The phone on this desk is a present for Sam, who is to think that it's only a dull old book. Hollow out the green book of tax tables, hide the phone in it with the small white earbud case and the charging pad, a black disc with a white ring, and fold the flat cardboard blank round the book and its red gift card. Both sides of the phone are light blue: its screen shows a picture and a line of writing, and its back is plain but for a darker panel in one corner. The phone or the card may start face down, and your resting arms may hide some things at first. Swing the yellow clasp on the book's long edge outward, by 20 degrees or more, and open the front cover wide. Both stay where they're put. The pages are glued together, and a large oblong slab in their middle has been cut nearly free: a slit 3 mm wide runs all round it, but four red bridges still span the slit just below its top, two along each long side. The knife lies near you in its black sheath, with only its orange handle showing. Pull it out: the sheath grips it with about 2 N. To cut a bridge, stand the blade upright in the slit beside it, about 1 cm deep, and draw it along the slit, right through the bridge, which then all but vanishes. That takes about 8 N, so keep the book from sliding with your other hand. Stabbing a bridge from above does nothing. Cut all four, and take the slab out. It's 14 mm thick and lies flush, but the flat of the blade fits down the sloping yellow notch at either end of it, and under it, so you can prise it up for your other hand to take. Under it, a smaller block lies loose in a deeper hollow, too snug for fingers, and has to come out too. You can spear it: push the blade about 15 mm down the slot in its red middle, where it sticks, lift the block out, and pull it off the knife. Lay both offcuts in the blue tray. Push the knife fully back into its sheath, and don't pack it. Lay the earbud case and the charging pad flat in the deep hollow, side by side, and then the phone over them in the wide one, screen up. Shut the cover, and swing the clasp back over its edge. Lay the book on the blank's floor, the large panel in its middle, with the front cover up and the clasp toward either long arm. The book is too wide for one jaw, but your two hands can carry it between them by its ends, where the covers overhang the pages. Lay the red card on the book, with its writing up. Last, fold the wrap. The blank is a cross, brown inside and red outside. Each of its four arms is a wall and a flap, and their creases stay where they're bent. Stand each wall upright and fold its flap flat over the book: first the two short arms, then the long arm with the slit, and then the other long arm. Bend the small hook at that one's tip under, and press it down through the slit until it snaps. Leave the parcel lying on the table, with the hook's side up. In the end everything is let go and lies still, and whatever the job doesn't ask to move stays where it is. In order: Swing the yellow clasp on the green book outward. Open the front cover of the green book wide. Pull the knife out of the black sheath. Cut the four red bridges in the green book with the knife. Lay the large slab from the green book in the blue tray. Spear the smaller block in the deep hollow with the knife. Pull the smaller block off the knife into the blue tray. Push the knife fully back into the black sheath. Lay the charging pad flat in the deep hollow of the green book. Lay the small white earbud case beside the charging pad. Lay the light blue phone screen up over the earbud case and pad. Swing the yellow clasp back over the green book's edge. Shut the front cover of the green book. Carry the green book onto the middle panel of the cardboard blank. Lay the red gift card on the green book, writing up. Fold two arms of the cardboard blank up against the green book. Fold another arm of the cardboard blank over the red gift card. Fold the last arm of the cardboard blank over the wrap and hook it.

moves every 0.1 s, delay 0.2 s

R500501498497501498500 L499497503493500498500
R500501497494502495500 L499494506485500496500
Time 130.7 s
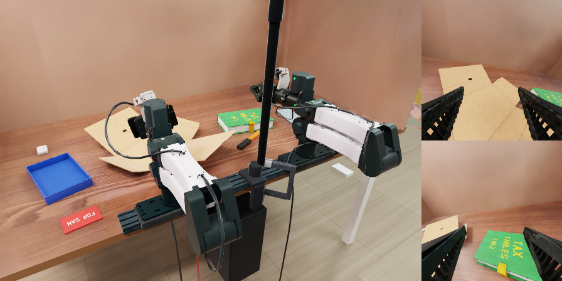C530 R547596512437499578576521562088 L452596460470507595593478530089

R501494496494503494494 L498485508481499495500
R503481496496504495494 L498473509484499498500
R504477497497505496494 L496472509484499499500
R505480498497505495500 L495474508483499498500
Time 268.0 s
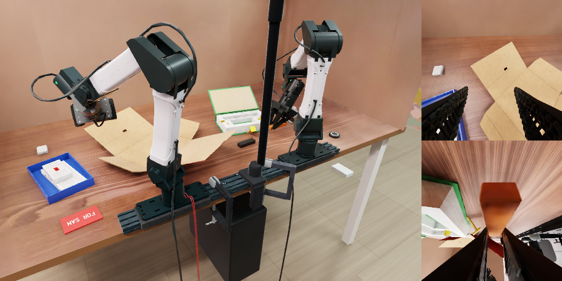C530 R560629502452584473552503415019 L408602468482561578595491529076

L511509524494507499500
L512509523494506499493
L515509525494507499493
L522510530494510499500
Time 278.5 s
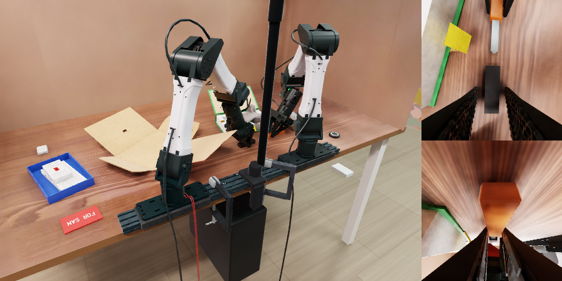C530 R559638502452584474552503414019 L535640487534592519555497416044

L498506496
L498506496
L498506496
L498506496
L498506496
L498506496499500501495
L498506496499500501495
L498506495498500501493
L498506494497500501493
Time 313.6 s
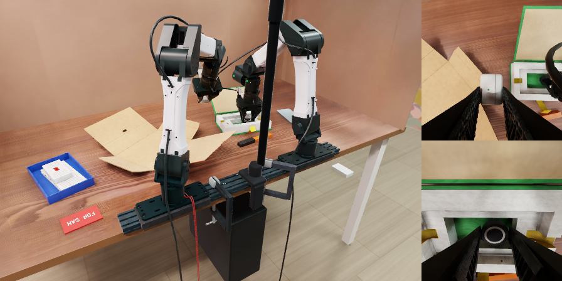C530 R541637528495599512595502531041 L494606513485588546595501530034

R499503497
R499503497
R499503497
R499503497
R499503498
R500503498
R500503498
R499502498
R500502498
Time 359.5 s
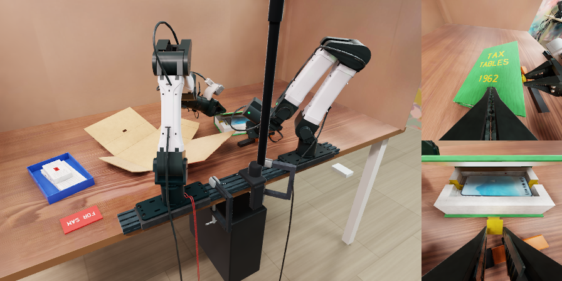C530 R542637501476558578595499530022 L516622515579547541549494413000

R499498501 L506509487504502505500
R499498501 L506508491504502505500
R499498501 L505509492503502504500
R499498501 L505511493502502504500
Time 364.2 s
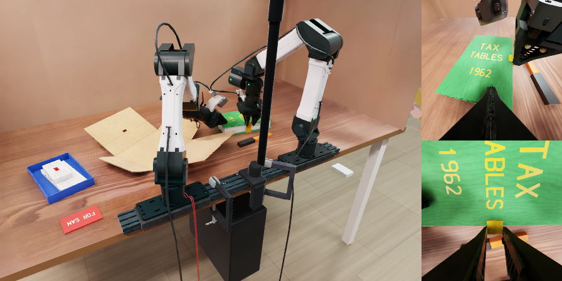C530 R540631507499599516595496531022 L516629512576551541548500412000

R503494489498500501515 L499463508499496497514
R506491476495500501500 L498462512497494495507
R508480478493500502500 L497462515493491493506
R506473483492499503500 L496464516490489492500
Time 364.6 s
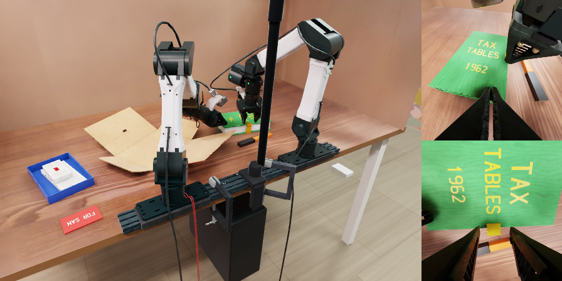C530 R541628509499598522595494529044 L516628510575555538550491414010

R506478494491499510500 L496466515488488492508
R509488501489498516500 L495468515487487492506
R515499503486495519500 L493470515487487492508
R512504503485492523500 L492472514486486491505
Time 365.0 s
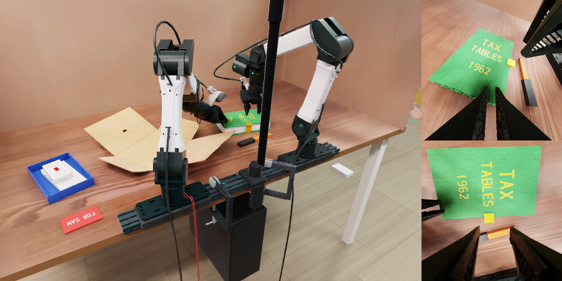C530 R545618511494597522597500525044 L515626512574557534557472423015

R509506502485489525500 L492475514485486491508
R507506500485488528500 L493477513484486492506
R504506499485487529505 L493479512484486492508
R501505502486487531505 L493482512484485492505
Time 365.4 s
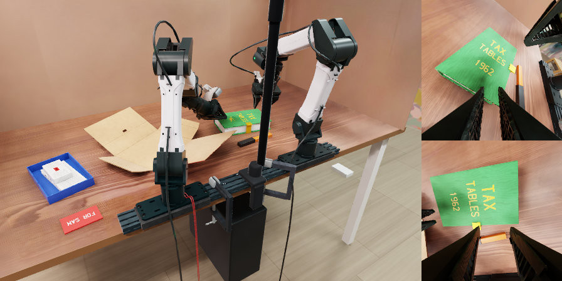C530 R554617519477596517596519522044 L513623514574559533564454439025

R498501505487487533500 L492485511483485492508
R498498506489488534500 L492485510482485493506
R497496508490490535500 L492484510482485493508
R497494510492491536500 L493483511483485493505
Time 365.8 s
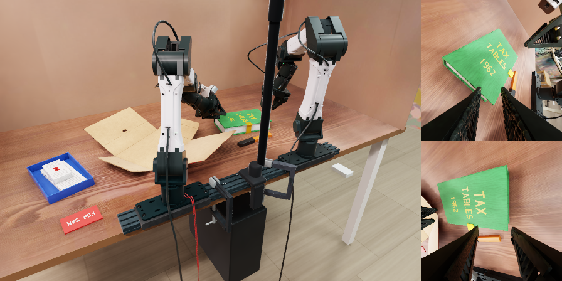C530 R561620526457590505588541522049 L512622515573561530568438460035

R497495511494493536500 L493484511483485493508
R497496512496494535500 L492485510483484493506
R492507507498496529500 L492485509483484493508
R489517505500497524500 L492484509483484494505
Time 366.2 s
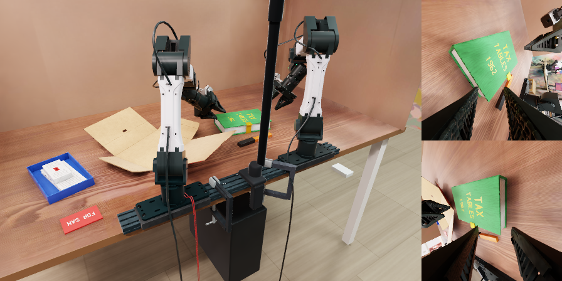C530 R566621532437577494575563520049 L510622515573563526568428485045

R481518498499499519500 L492486509484485494507
R477516493498500516500 L493489509486485495505
R471512487495501514500 L494501509490489496500
R469511481492502514500 L495509508494492497500
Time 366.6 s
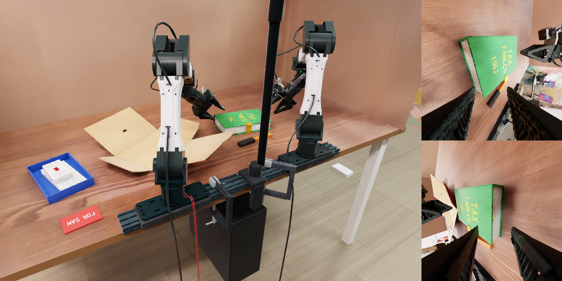C530 R567627537430572496568568527049 L508621516572565524565424510054

R470509479490502513500 L496510508498495498500
R476505478489502513500 L500507508500497499500
R481502479489502513500 L504506505
R483501480490502513500 L506507504
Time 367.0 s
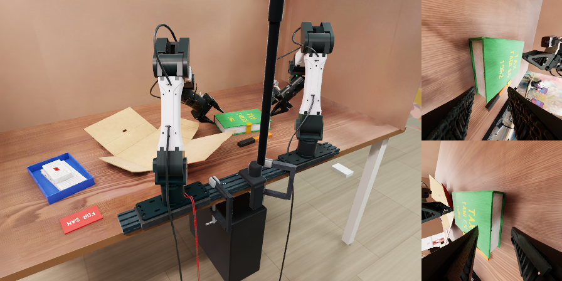C530 R563631537430571497568568528049 L508626518572565524562424518054

R484501480490502512500 L504503503
R484501480490502512500 L506501502
R484501480491501512500 L508501502
R484501480491501512500 L511501502
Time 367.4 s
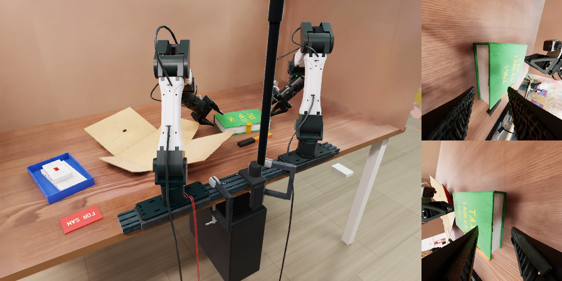C530 R562630537429571497568568527049 L507629519571565525562424520054

R484501480491501512500 L512501501
R484501480491501512500 L512501501
R484501480491501512500 L510499501
R484501480491501512500 L507498500
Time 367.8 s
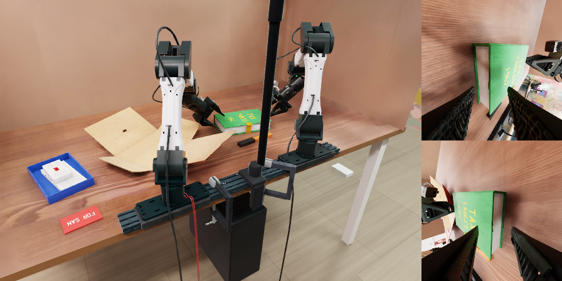C530 R562630537429571497568568527049 L509631520571565526562424520054

R486499485493501511500 L505497500
R489497492496501509500 L505496501
R492495496498501507500 L505496500
R493495497498501506500 L505495500
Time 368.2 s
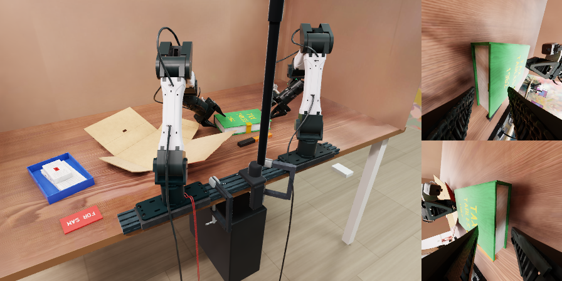C530 R560632533426567494564573523049 L510631520571565525562424521054

R494496497498500505500 L505495500
R494496497498500505500 L505495500
R494496497499500505500 L505495500
R495496499500501505500 L505495500
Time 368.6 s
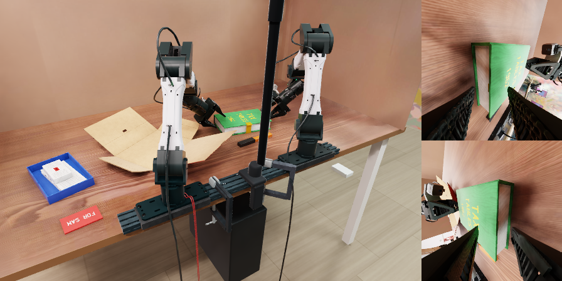C530 R560632533425566493563574522049 L510632520571565525562424521054

R495496499499501505500 L505495500
R495496498499500505500 L505495500
R495496498499500504500 L504495500
R495496499500500504500 L502496500
R495496499500500504500 L501496500
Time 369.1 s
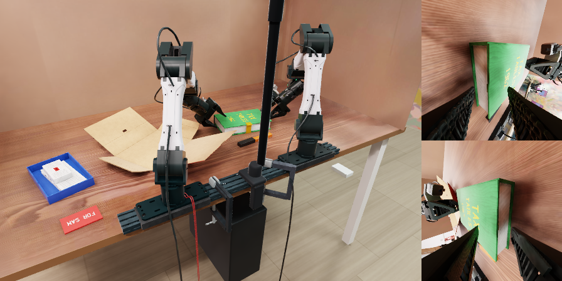C530 R560632533425566493563574522049 L511631520572565525562424520054

R495496499500501504500 L500496500
R496496499500501504500 L500496500
R495496498499501504500 L501496500
R495495498499501504500 L500496500
R496495498499500504500 L500496500
R496495499500500504500 L500496500
R496495500500500504500 L500496500
R496495500500500504500 L500496500
R496495500500500504500 L501496500
R496495500500500504500 L501496500
R496495500500500504500 L500496500
R496496501501500504500 L501496500
R497497502501500503500 L501496501
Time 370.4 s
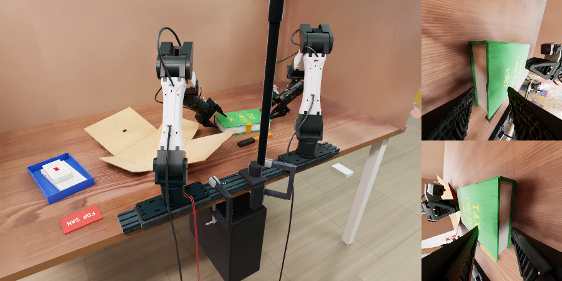C530 R559631532424565492562575520049 L511632520572565525562424520054

R498498501 L500495501
L500495501
L500495501
R498499503501500501490 L502493503502499500487
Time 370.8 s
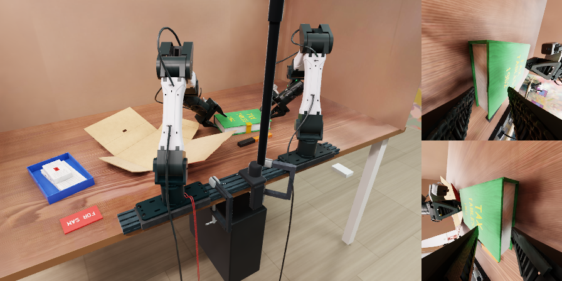C530 R559631532423563493561577520049 L511632520572565525562424520054

R497498504501499501490 L503491505502499500487
R496498505500499501495 L503490505502499500493
R497497505501499501487 L502490504502499500486
R499496506502500501487 L501490504502499500486
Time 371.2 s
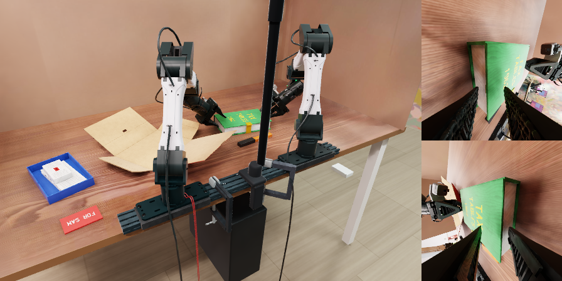C530 R558631532422563491560577520040 L512632520571565526562424520041

R500496507502500501481 L500491504502500500482
R498495507502500502487 L502489503503501498488
R497495506502501503478 L504490503503501497478
R495496506502501505484 L506493503503502498481
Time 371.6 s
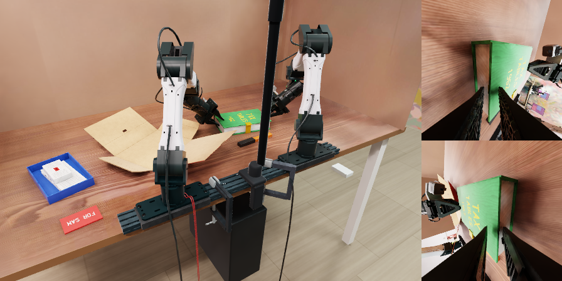C530 R559633532425565490563575520016 L511632520570567526563426522020

R493498502501500504491 L509496501502502498492
R493498501501500504491 L509496500501503498492
R493497500500500504491 L509497499501503498492
R493497500500500504491 L509496500501503498492
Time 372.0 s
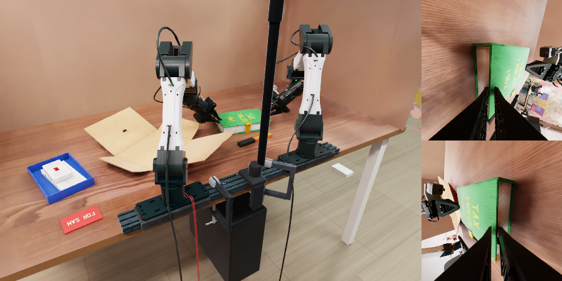C530 R559632533424565492562576520009 L509631521570566528563425522009

R493497500500500504491 L509496500501503498492
R493497500500500504491 L509496500501503498492
R493497501500500504491 L510496500501503498492
R493497501501500504491 L509496500501503498492
R493489501501500504491 L509488499501503498492
R493480500500500504491 L509479499501503498492
R494469501501500504491 L510468499501503498492
R493458503503500504491 L509456501503502498492
R493446508506500505491 L509444505506502499492
R492436512509500505491 L508434509508502499492
R488435512511500506492 L505433508510501500492
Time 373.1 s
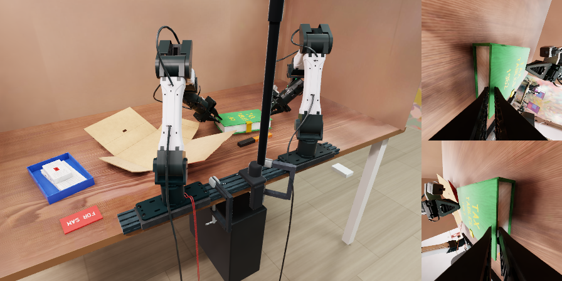C530 R560627530425565486563576514008 L510627518571567523561426527009

R484440510511499506492 L501438504510501500492
R474448504509496506492 L492446495508498500492
R464453501509494506492 L483451490508496500492
R456461497508493506492 L476460483507494500492
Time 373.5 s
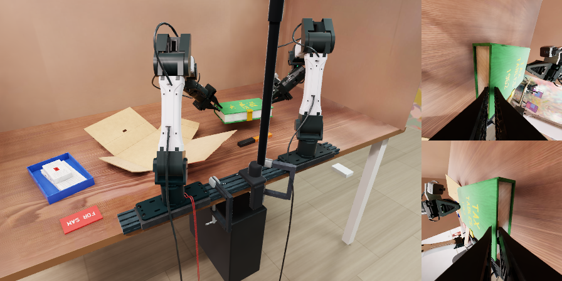C530 R558615531425565486563576517008 L509614518570567525561426527009

R452468492507492505492 L472468477506493499492
R457473492506493505492 L477474479505494498492
R457476491505493505492 L477477479505494498492
R455476490505492505492 L476478479506494498492
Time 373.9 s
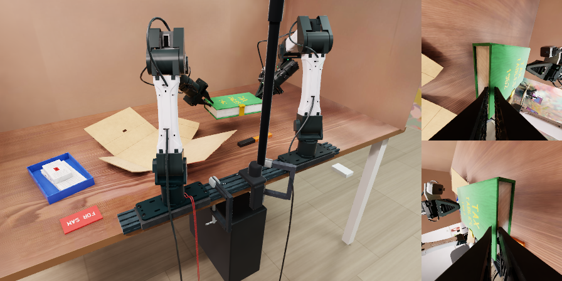C530 R546610528426564480560576524008 L498609511566568533560426531009

R456476490505492505492 L477478480506494498492
R455475490505492505492 L476478480506494498492
R454475490505492505492 L475478480507493498492
R456476490505493505492 L476478481507494498492
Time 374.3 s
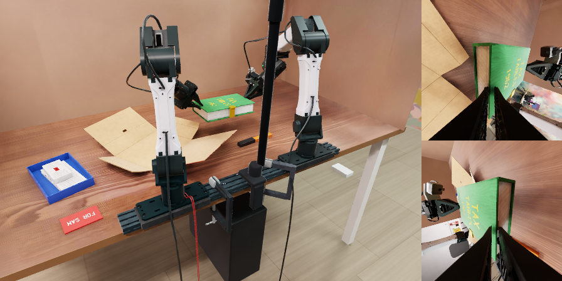C530 R535610525428564473558576529008 L488608503563568538557427537009

R455477490505492505492 L476479481506494498492
R453478489503492505492 L475480480506494498492
R455479489503492505492 L476481481505494498492
R453483488502492505492 L475484480505493498492
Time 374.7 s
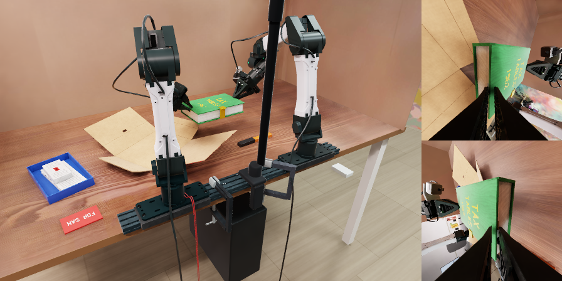C530 R523607521431565468555576536008 L478607495558567545554426541009

R452485487502491505492 L475486479504493498492
R454485487501491505492 L476486479504493498492
R453484487501491505492 L476485480504493498492
R452484487502491505492 L475485480505493498492
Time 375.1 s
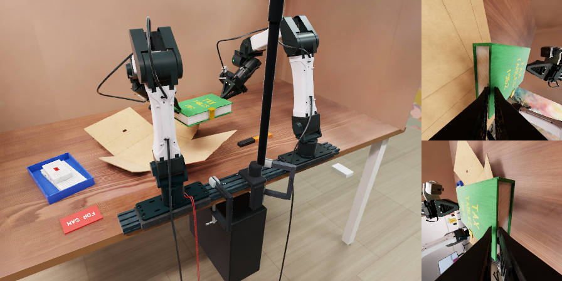C530 R510607517434565462551576541008 L468606487554568550550426546009

R453484487502491505492 L475486481505493498492
R453484486502491505492 L475487481505493499492
R452485486502491505492 L475487481505493499492
R454485485502491505492 L476487481505493499492
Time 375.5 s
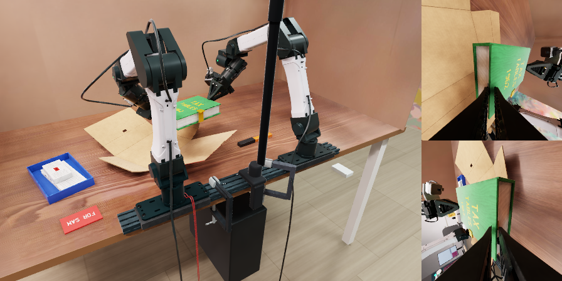C530 R497607514438565455547576545008 L459606480548568555545427551009

R454485485501491505492 L476488481505493498492
R453485484501491505492 L476488481506493498492
R454485484502491505492 L477488482506493499492
R453486483502491505492 L478489481506494499492
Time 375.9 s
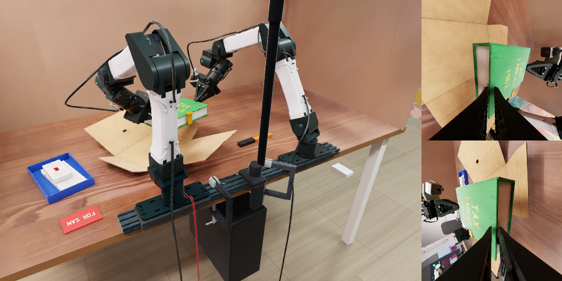C530 R484608510443564449542576549008 L449606472543568559540427555009

R453486483501491505492 L477489481506493499492
R457487485501492505492 L479490485507494499492
R461494486501493505492 L482496488507496500492
R466500488501494505492 L484503490506496499492
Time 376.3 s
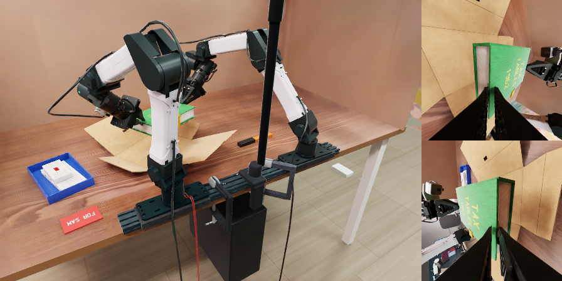C530 R471608505448564444536576553008 L440607464536568563534427559009

R476498491501496504492 L491502495506498498492
R484504494501498503492 L497508500506500497492
R488505497501499504492 L500509503507501498492
R489507497501499504492 L500510503506501498492
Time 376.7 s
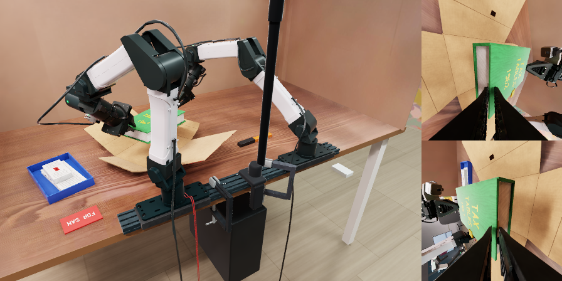C530 R464612503450564441533577555008 L435610461532569565532427561009

R492509495 L503511502505501497492
R494508495 L504510502504502497492
R495505495 L505507502504502497492
R495503495 L505504502504502497492
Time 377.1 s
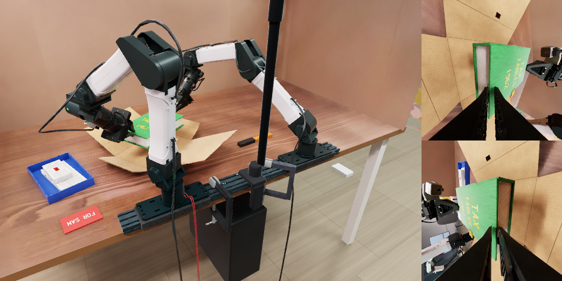C530 R463617503450564442532576556008 L434616461531568566532427560009

R494502495 L504504503505502497492
R494502496 L504504503505502497492
R494502495 L504504503505502497492
R495499495 L505501502505502497492
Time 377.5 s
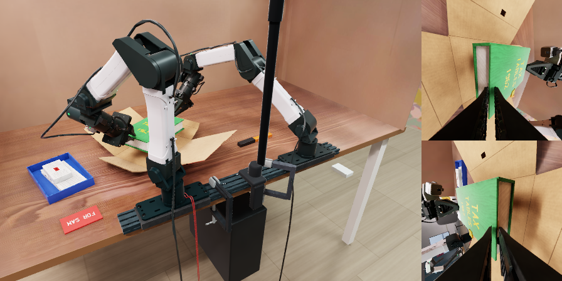C530 R463620503450564442532576556008 L434619461532568566532427560009

R495496495 L505498502505502497492
R494494496500500503492 L504496503505502497492
R494493496500500503492 L504495504505502498492
R494493496500500503492 L504495504505501498492
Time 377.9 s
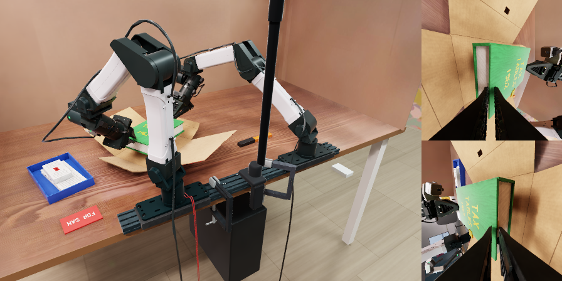C530 R463622503450564442533576556008 L434621460532568566532427560009

R494492497500499503492 L504494504505501498492
R494492496500500503492 L505494503505501497492
R494491496500500503492 L505493503505502497492
R494491496500500503492 L504493503505502497492
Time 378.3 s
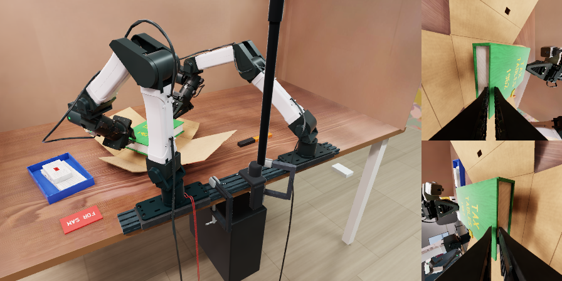C530 R463622503450564442533576556008 L434621460532568566532427560009

R494491496500500503492 L504493504505501498492
R494491496500500503492 L503493504505501498492
R494491496500500503492 L504493503505502497492
R494491496500500503492 L505493503505502497492
R495491496 L504493504505502498492
R496491497 L505493505505502497492
R497490497 L505493505505502497492
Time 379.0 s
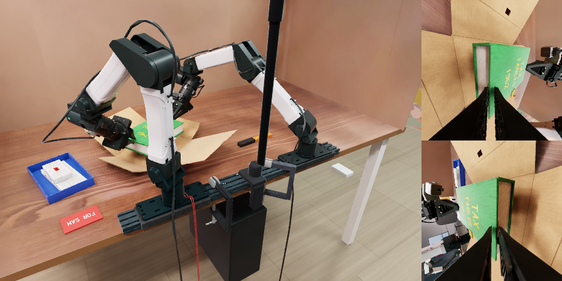C530 R463623503450564442532576556008 L434621460531568566532427560009

R497490497 L505492505505502497492
R497498497 L506500505505502497492
R497504497 L506506505505502497492
R499504497 L508507504505502496492
R500504497 L509507504505502495492
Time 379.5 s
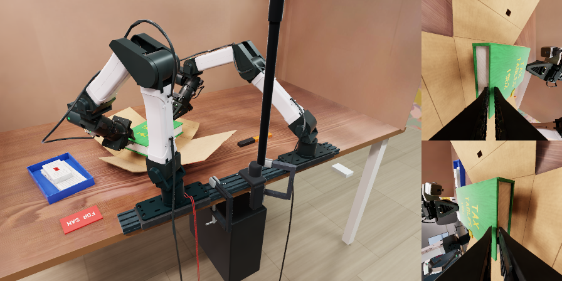C530 R462624503449564442531576557008 L433622460530568566533427560009

R499503497 L508506504505501496492
R498503497 L508505504504501496492
R499502496 L508503503504501495492
R498502496 L507503503504502495492
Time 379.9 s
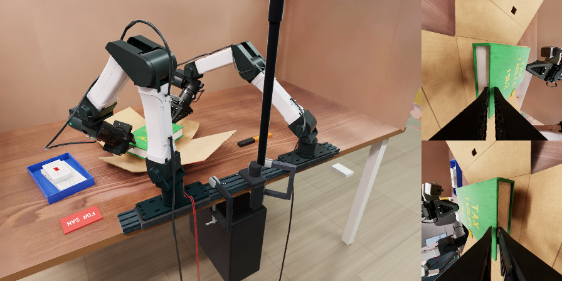C530 R462628503449564443531576557008 L434626460530568567533427559009

R498503496 L507505503503502495492
R498504496498499501492 L507506503504501496492
R498504496497498501492 L507504503503501496492
R498502495497498501492 L508502502503501496492
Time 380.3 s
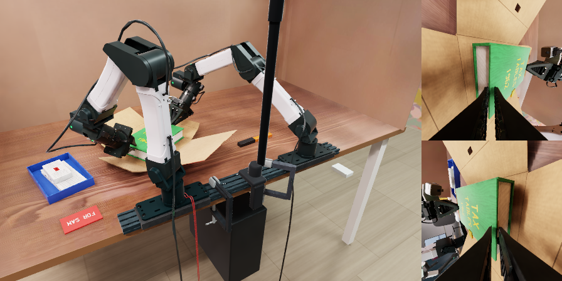C530 R463629503449565444532575558008 L434628461531567567533426559009

R497500495497499502492 L507499502503501496492
R497497496497499502492 L506497503503502496492
R497496496497499502492 L506496503503502496492
R497496496497499502492 L505496504504502497492
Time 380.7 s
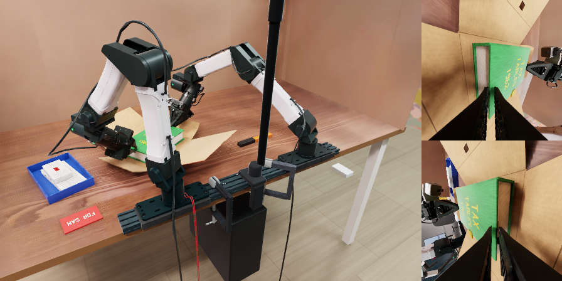C530 R463631503450565443532575558008 L434630460531568567533426559009

R497496496497499502492 L505496504504502497492
R497496496497499502492 L505496504504502497492
R497496496497499502492 L506496504504502497492
R497495496498499502492 L506496504504502497492
R497495496498499502492 L506495503504502497492
R497495496498499502492 L506495503504502497492
R500497499499499501514 L502497501502501499514
R502498502500500500512 L498498499501500501512
R504499505501500500523 L497498496501500500523
R507501510502501499513 L497498493501500500514
R514497518503501498507 L493492487501500501507
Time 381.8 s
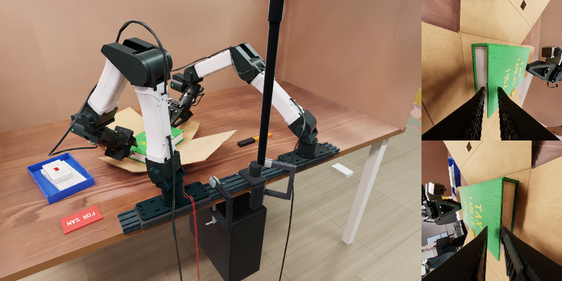C530 R462630502449562441530577555026 L434630460531568567533427560027

R520493526504501498500 L488487480
R518472529506501499500 L485464483503500504500
R515452533508502501500 L481442489505502507500
R513444534509502503500 L480432493505501510500
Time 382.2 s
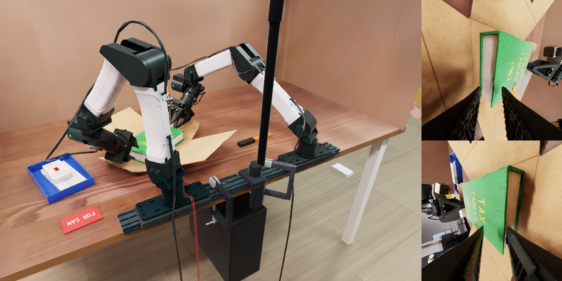C530 R466627501452561437533579552033 L436628454536568564526427563034

R513444534509502504500 L478434493504500511500
R516467543510504505483 L479458488499496509507
R518493553510506506483 L478479483495492508507
R522511550508506503492 L482492482493492506500
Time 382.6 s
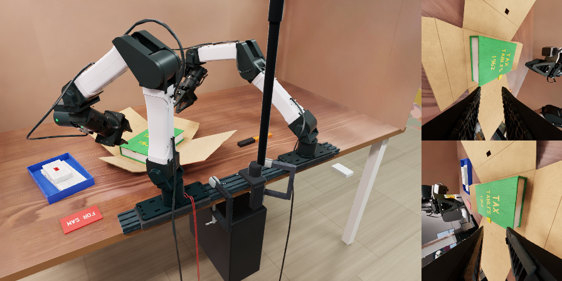C530 R467609507449560439530579553025 L432610451533568565528427562037

R524520547506506502483 L483497479490490504506
R526530542505505501483 L482500478489488503506
R528536539504505500500 L481501476489487503500
R526540533503505498500 L481503472487484503506
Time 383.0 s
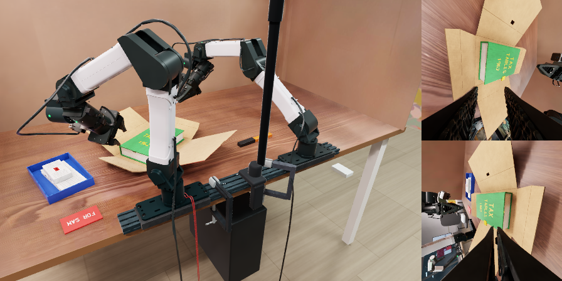C530 R470611520440558445526579555000 L428611445526575561524434571045

R522542526503504497500 L480505467484482503506
R518544517502503496500 L481507463483480502509
R516547512501502495500 L482509460482479501506
R517539510501502493500 L485510459482478501509
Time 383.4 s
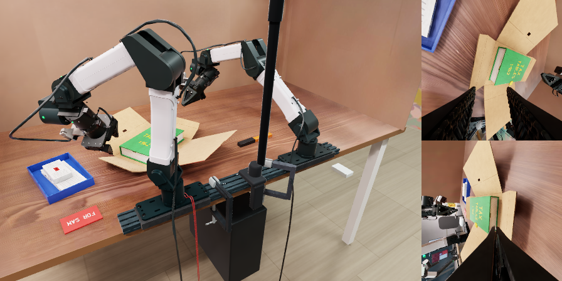C530 R473619526436556448524579556000 L423613437517583553512445583054

R517531510501502493500 L488510458482478501506
R516523511501502493500 L490509457482478500508
R516521512502502494500 L490508456482477500506
R516521512502502494500 L492507455482477501509
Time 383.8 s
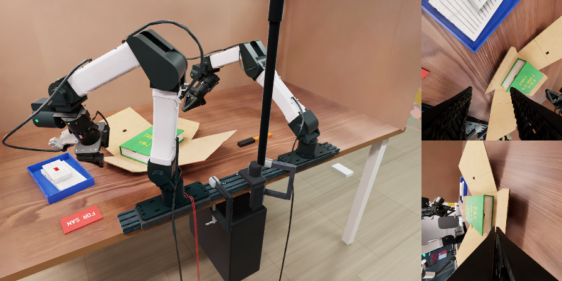C530 R473624526436556447524580555000 L419617425507591540494461592064

R516520512502502494500 L494505455482477501506
R516520512502502494500 L495504454482477501508
R516520512501503494500 L496503454482476501506
R516520512501503493500 L498503454483476501508
